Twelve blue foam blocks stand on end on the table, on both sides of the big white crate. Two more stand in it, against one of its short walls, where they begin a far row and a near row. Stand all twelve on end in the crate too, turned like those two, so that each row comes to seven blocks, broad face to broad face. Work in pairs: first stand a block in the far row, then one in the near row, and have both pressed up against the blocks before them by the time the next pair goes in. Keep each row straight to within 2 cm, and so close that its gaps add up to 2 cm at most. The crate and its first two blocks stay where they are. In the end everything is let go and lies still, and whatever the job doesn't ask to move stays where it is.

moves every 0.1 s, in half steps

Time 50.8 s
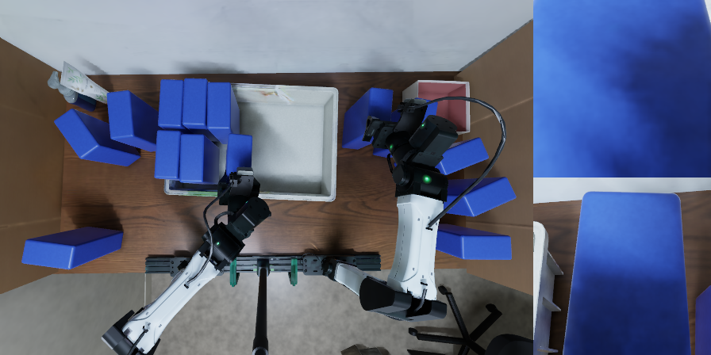C587 R588652298506567574600500491092 L481662261490557582598522497067

L485466502508498498490
L487466501508498498490
L490472501508498498490
L494482501
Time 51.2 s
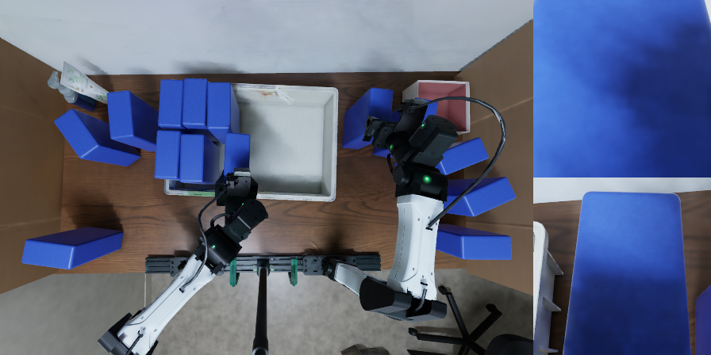C587 R588652298506567574600500491092 L480659261490554583598521498067

L496490502
L496494502
L499496502
L499496502
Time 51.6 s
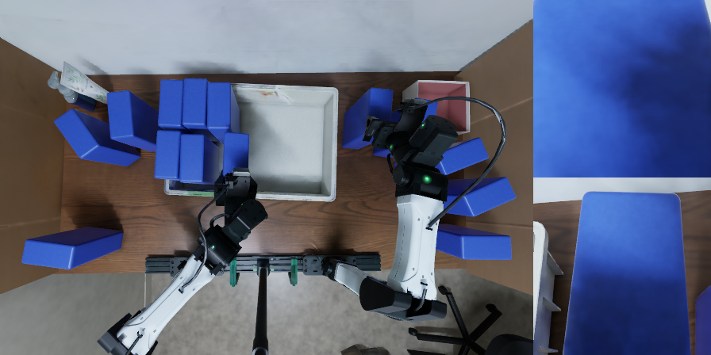C587 R588652298506567574600500491092 L479658261489554584598521499067

L500496500
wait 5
R501506503 L492504505
R501516506 L485510509
R501538510 L472520511501502498490
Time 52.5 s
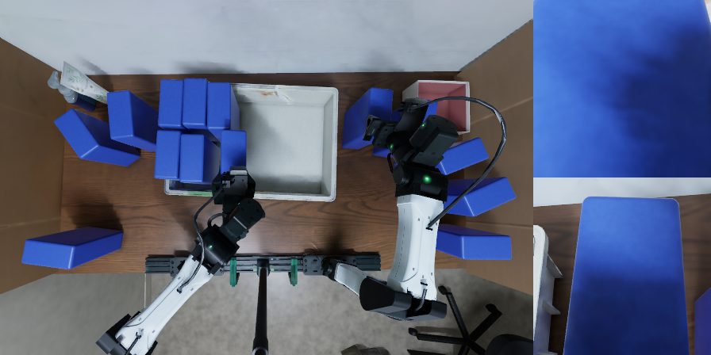C587 R588651299507565575600500491092 L477657263489551585598519502067

R501564513 L467538507
R498594506493502503500 L472546503493506503490
R496612502489502502500 L480548502492508502490
R493602496489500502500 L491546499492510502490
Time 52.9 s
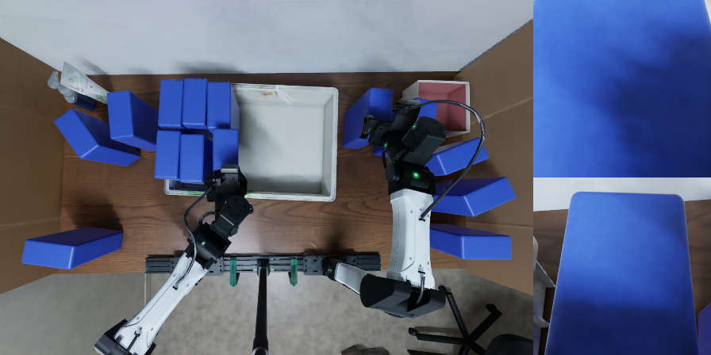C587 R589659302507564577600500491092 L472660265489550586598518502067

R493590493491500504500 L492546497492508502490
R491572492491500504500 L498544496492506505490
R491562492491500504500 L499542494492504505490
R491548492493500503488 L503534495492504505490
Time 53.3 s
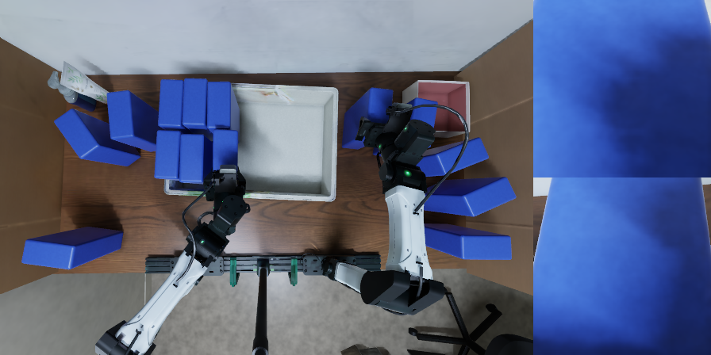C587 R589666302507564576600500491089 L471663265490550586599517501067

R491540492493500503488 L508530495492504505490
R492530490493500503469 L508528495492504505490
R492520490493500503474 L508528495492504505490
R492518490493500503486 L508528495492504505490
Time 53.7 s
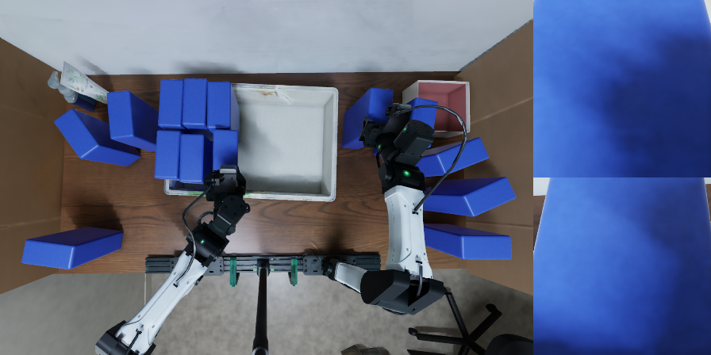C587 R589666302507564576600500491068 L471663265490550586599517501067

R491514492493500503488 L508528495492504505490
R491498492493500503488 L505526496492504505490
R491482492493500503488 L502522497493502503490
R490456494497500501490 L502514497
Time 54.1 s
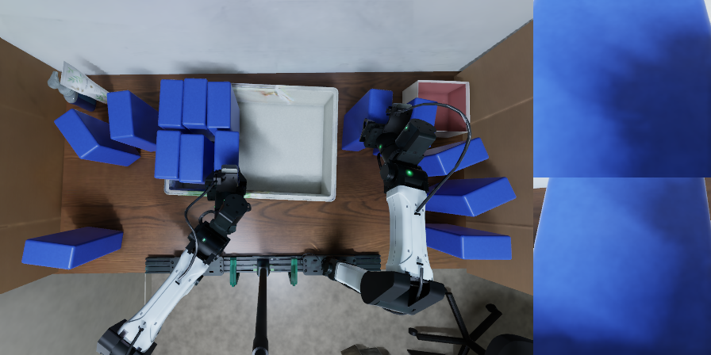C587 R588665301506568573600500491068 L472666265491552585598518500067

R490432496 L501508498
R490408501509500496490 L501502498499500502514
R490386505516500494490 L501500498499500502511
R487378501517500492490 L501496498499500502507
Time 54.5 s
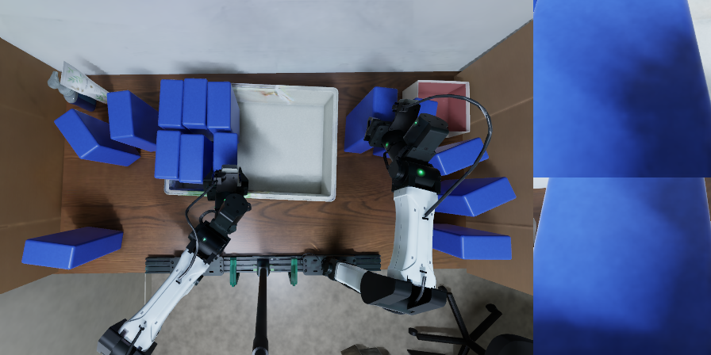C587 R589658300507570571600500490068 L471666264490552585598519500078

R483374497517498492490 L503492499
R477368492519498493490 L504478500
R470364491521496492490 L506464502
R465364487521496492490 L508442505505502496500
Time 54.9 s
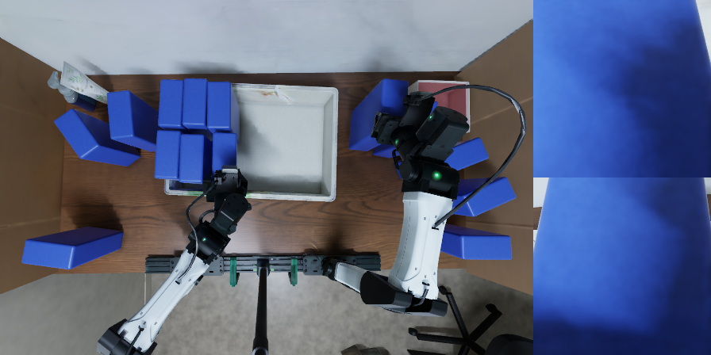C587 R587645299508569572600498490068 L470667263488555583597522499078

R462362485523496493490 L511424509507502493500
R457364482523496493490 L512416507508502491500
R451366481523496493490 L510412506508502491500
R439378480521496497490 L507402507508502491500
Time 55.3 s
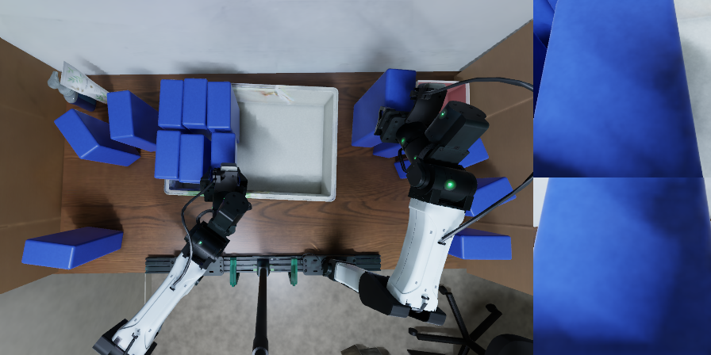C587 R582631298508565575600496493068 L471659264488556582597523499078

R428388483522496499490 L506394506509502489500
R418410488519498503490 L487396518507500488500
R412430489516498505490 L468408525503498488500
R408448492512500507490 L448430533499496487511
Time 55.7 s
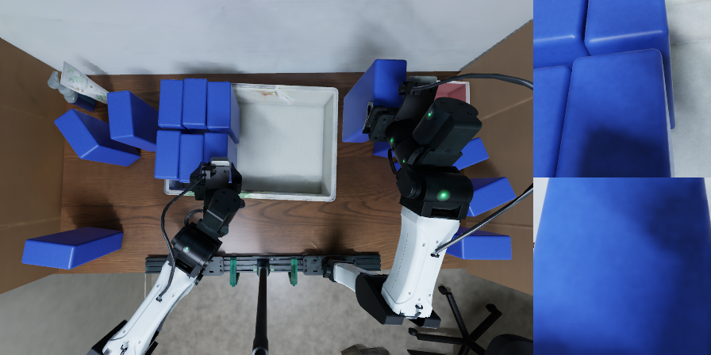C587 R569622298505562578600496497068 L466647266486555582598522502081

R411458495511502509490 L442448539494498487511
R413470499509502508490 L441468541491500487510
R415484503506504509490 L444480543491502487505
R417500507504504509490 L447486540491504487500
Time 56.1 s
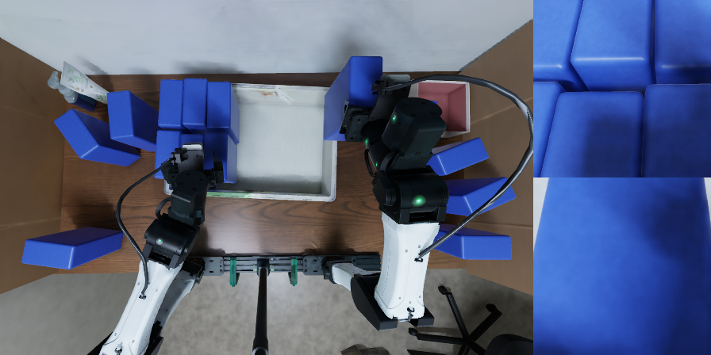C587 R555620297501561579600499500068 L453643273483560578598518507092

R418510510502504511490 L447486540489504488500
R419518512500504512490 L444484540491504487500
R420522514500504512490 L444484543494504487500
R419528515500504512490 L444486540494504487500
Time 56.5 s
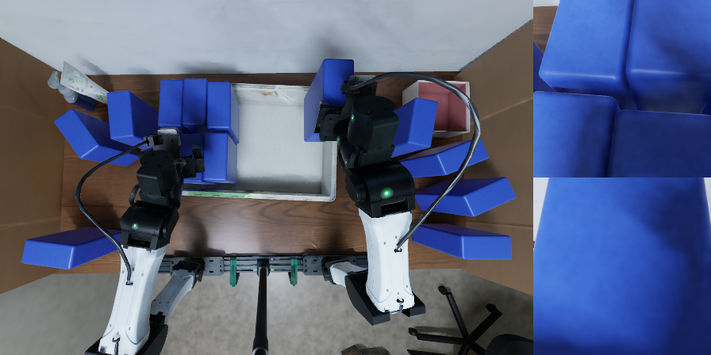C587 R541624299497563577600503501068 L440644278482566573598516510092

R422528515501506513490 L444488540493506489500
R421532512500506512490 L444488540494506487500
R423542510498506511490 L441488541496506488500
R424554511496504510490 L441488541496506488500
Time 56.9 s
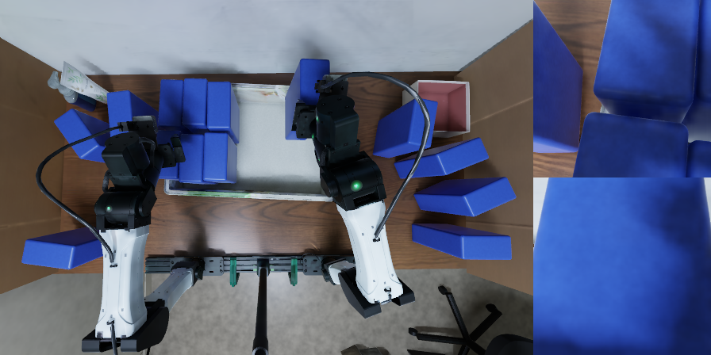C587 R529628301493563578600508502068 L427645284482571568598513513092

R424560511495504508490 L441490541497506486500
R428562509495506508490 L441490541499506487500
R425562510495506508490 L439490540500506488500
R427564506496506510490 L439492540500506488500
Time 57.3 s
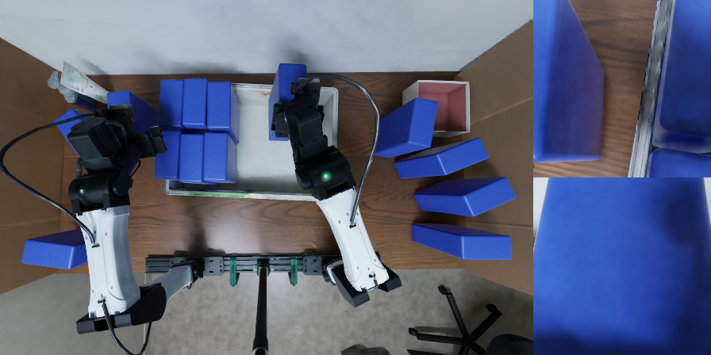C587 R517636303491564576599511503068 L415647289483575564599510514092

R427566506496504510490 L439494540500506488500
R433568505496504507490 L437496540503506488500
R437570503496506507490 L440498538503506488500
R455554500497506505490 L461494528504506490500
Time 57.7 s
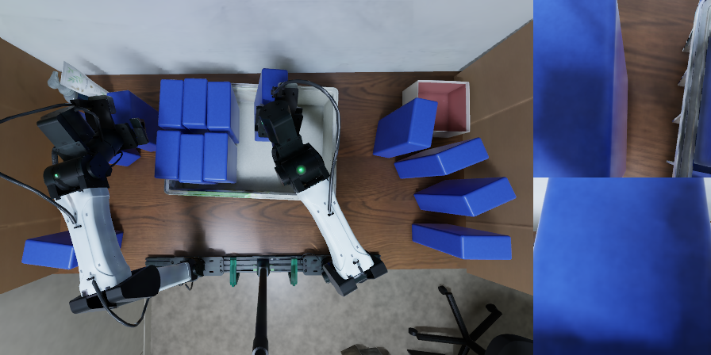C587 R508644305488564576599515503068 L403649294485577562599507515092

R463550498497506505490 L470492526504508490500
R468544499498506503490 L475490524505508492500
R468544499 L468492525505506492500
R472542496 L477494518505504492500
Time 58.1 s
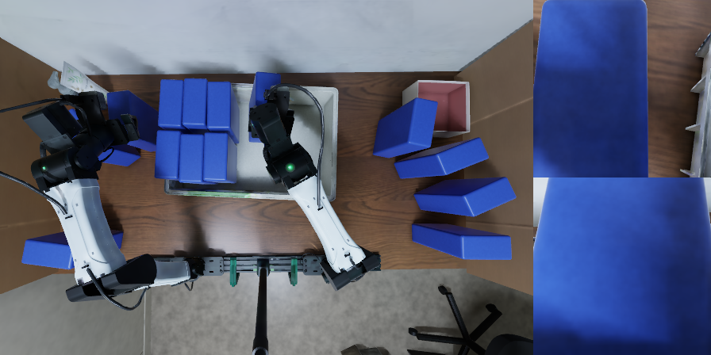C587 R503650306488565575599517502068 L397651297487578562599505515092

R477540495 L484494518505504492500
R482534495 L488492516507504493500
R482530495499504502490 L488490516506504494500
R482532495 L486492515504504493500
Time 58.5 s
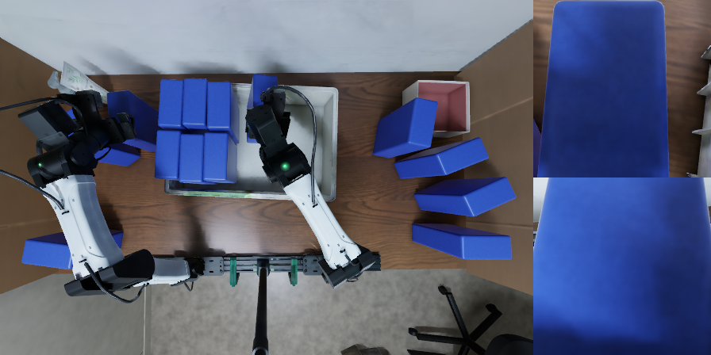C587 R501654306488565575599517501068 L394652298488578561599504515092

R483530494 L488490516506504494500
R483532494 L487492513506504494500
R481532493 L487492513506504494500
R483530494 L489490514506504494500
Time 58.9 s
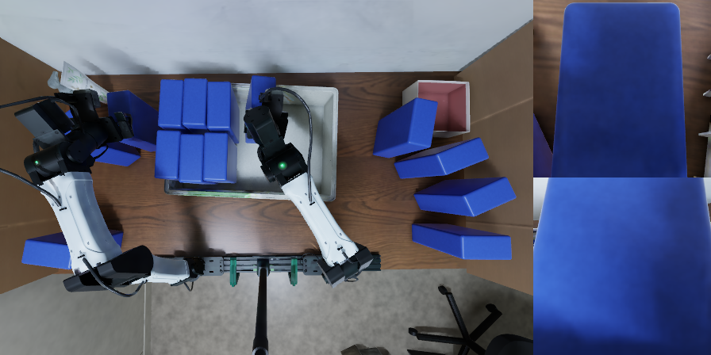C587 R500656306488565575598517501068 L392654299488578561599503514092

R486526491 L494488513506504494500
R488520493 L501488510506504494500
R490516494 L502486508506504494500
R490514494 L502486508506502494500
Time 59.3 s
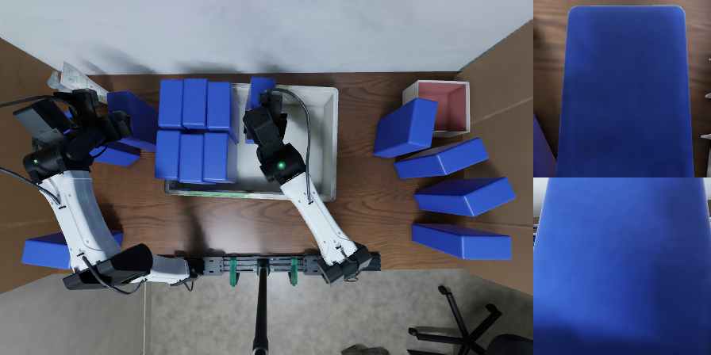C587 R499657306488566574598517501068 L391654300489578561599503514092

R490514494 L502486508506502494500
R493514493 L501488506503502495500
R496508495 L501494503
hold
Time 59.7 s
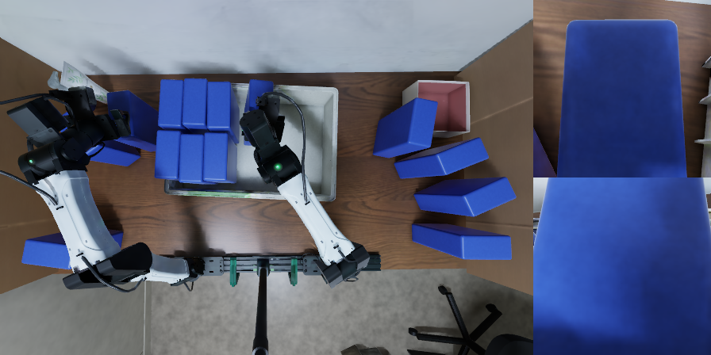C587 R498659305488566574599517500068 L391652301491577563599501513092

hold
hold
hold
hold
R489500502501498503490 L499510502
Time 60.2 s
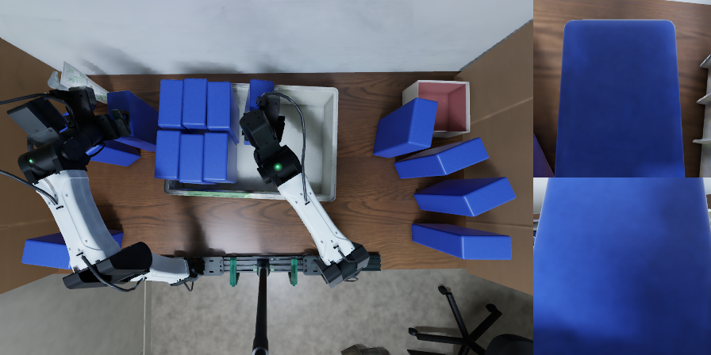C587 R498659305489566574599517500068 L391652301492577563599500513092

R478498505 L498520503
R465502506 L497542508
R454500509502500504490 L500568504
R460492510504500505490 L503584499
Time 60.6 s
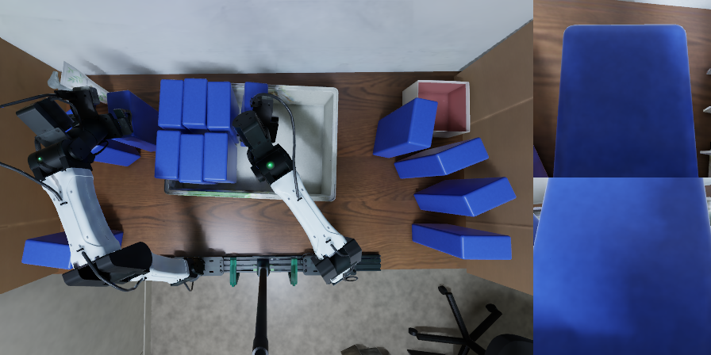C587 R493664305488567573599517500068 L390657303491576565599501513092

R470484510506502506490 L505582496
R485482509507502504490 L504570493
R489484510506502506490 L505558492
R493484507506500506490 L505542492
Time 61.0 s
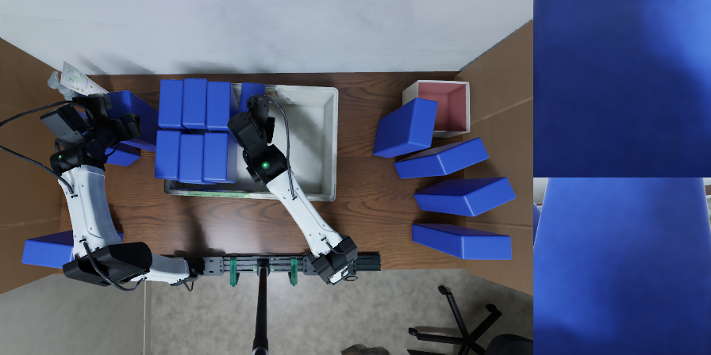C587 R492664306489567574599516500068 L390668304491577563599501513092

R498484506506500506490 L506534490
R498486506504500505490 L506522490500500500488
R498486503 L506514490498500499488
R499486502 L506512487497500501493
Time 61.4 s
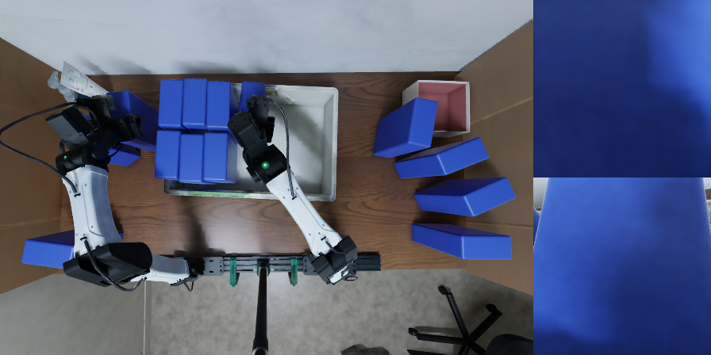C587 R492664306489566575599517499068 L391670304493576565599499512081

R497484501 L501512487
R497486501 L501514487
R499486502 L500512486
R497486501 L501506487496498502475
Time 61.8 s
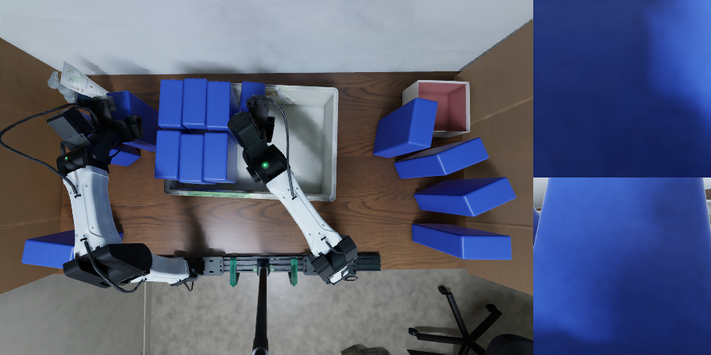C587 R492664306489566575599517499068 L391670304494576565599498511081

R497486501 L499496490496498502475
R497486501 L502492494497500501482
R497486501 L502488497497500501485
R499486502 L501474498499500502487
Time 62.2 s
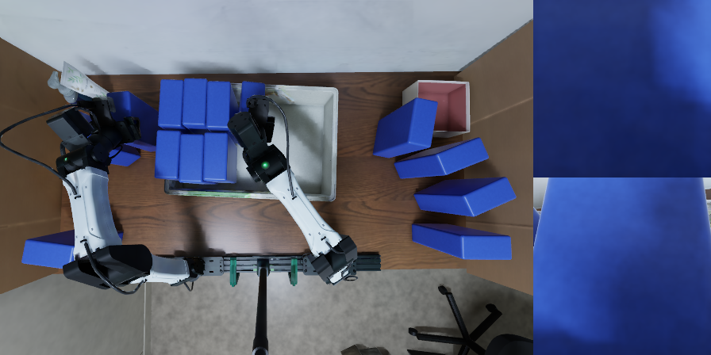C587 R492664306489566575599517499068 L391670302493577564599499512069

R499488502 L502456501499500502487
R499486502502500504514 L503430502505500503488
R497484501502500504511 L505404510513498506490
R500482500501500503506 L509380515519498507490
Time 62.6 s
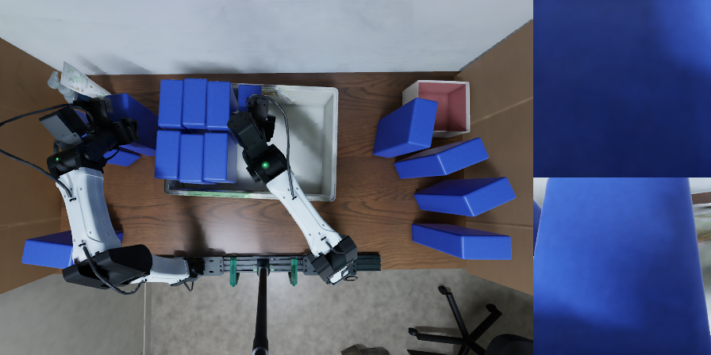C587 R490663307487565575598520500078 L391666300492580559599500514069

R506480499 L513364513523496508490
R507480497 L515358510528494508490
R507464497 L528340501532492509490
R508474495497500493500 L529356499529496507490
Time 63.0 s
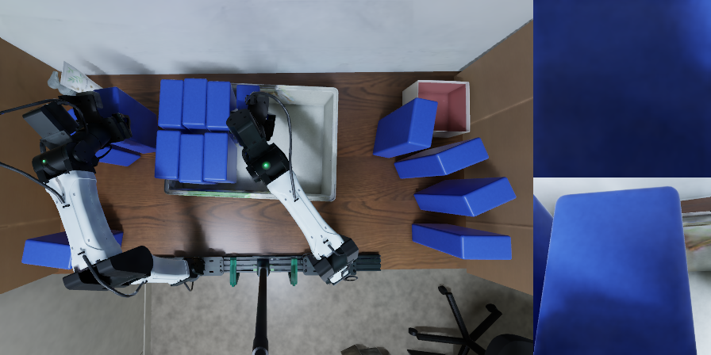C587 R490657307486564575598522500078 L392656300488578562598501518068

R507456500 L532332494534494510490
R508484498497500493500 L524360496530496509490
R505470503498500492500 L529348488534494510490
R504464500495500490500 L533330478536492511490
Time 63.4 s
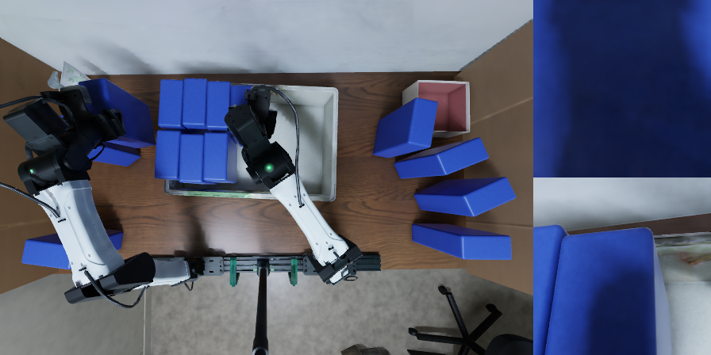C587 R491647306485563576597523501078 L394643299484572567598502521068

R503476507496500491500 L531350482532494509490
R519482500503502492500 L532332475540494511490
R541494488500504488500 L533326466542492512490
R539504487497504486515 L529352473536494511490
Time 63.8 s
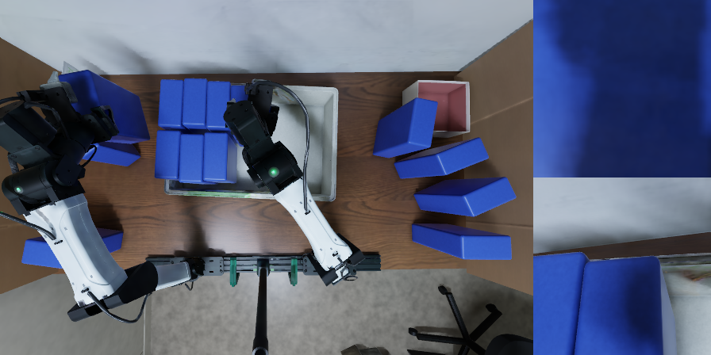C587 R491638305483560578597525501081 L397628296479564574597504524068

R562486480501506487515 L530352472537496509490
R583484477501510487508 L530360467535496508490
R596490476500512486500 L532360464535496508490
R600496476498512485500 L544354457537496509490
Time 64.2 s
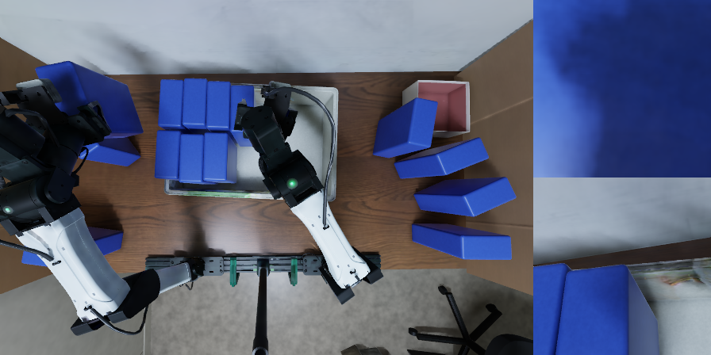C587 R501631301486557581596527498092 L400616293475556579596505527068

R601508474495512482500 L550348451537498509490
R599518475493512481500 L552350448538498507490
R599524475493512481500 L561364449536498506490
R597526474493512481500 L572380446534500503490
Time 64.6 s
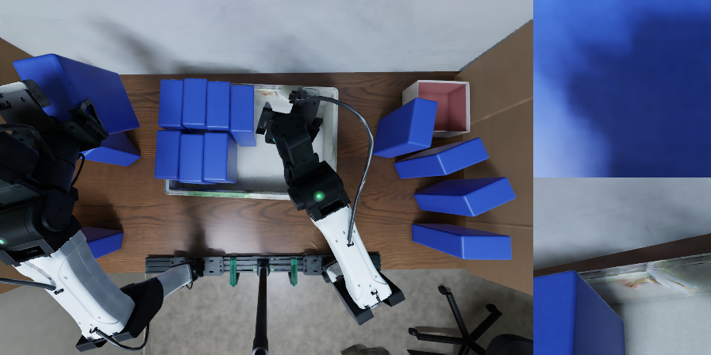C587 R515629297492557582596525491092 L407603289473547584596505528068

R597526474490512482500 L577390449531502500490
R596528471490512482500 L582406450525502497490
R597532469487514483500 L582418450522502495490
R595536470486512484500 L583424451522504495490
